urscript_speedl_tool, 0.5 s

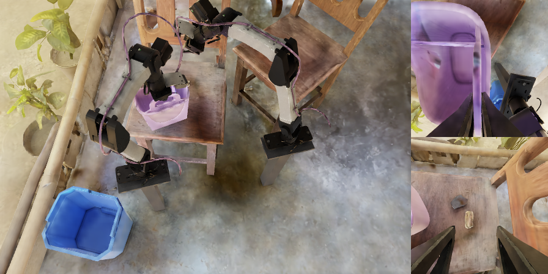R -78 890 853, -62 75 24, 15 -19 97, 49. L -151 911 621, 11 99 8, 40 3 -92, 7. Camera 1166, 0 89 45, 100 0 0

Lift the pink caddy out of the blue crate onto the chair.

speedl(in_tool([0.010, 0.003, -0.015, -0.03, 0.04, -0.01]), a=5) # right
rq_move(114) # right
speedl(in_tool([0.085, 0.043, 0.024, -0.08, -0.02, 0.38]), a=5) # left
rq_move(255) # left
